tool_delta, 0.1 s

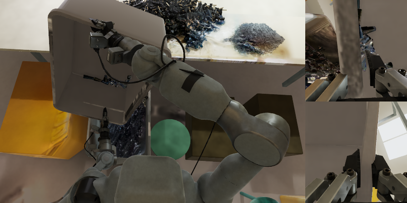R -217 568 512, -66 19 72, 23 -87 43, 14. L -280 1132 370, -8 11 99, 36 -92 13, 8. Camera 1087, 0 94 35, 100 0 0

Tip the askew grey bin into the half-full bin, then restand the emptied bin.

R544506516499513498486 L533504507497513499492
